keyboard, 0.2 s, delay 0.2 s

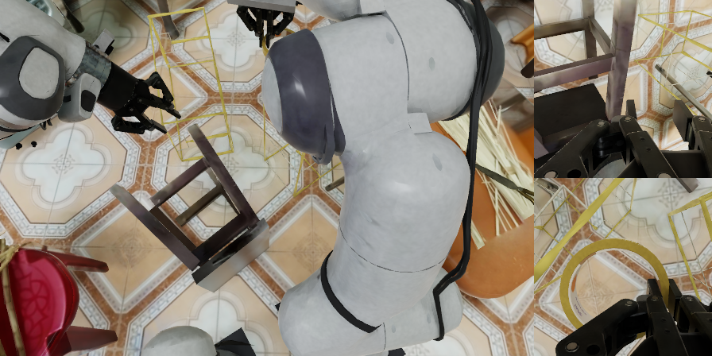R -5 648 619, -2 99 -17, -98 1 18, 11. L -207 623 381, 50 87 2, 71 -42 56, 39. Camera 1058, 0 93 37, 100 0 0

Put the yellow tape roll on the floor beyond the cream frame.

R> a2 f25 w10 q1 x11
